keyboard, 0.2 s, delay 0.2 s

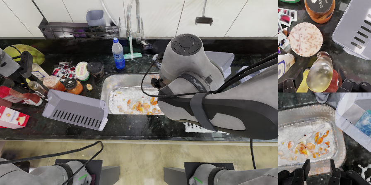R 116 553 315, 3 98 21, 98 1 -19, 44. L -557 569 349, 0 100 1, 26 1 -97, 72. Camera 863, -1 88 47, 100 1 0

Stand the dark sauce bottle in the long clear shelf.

L> x40
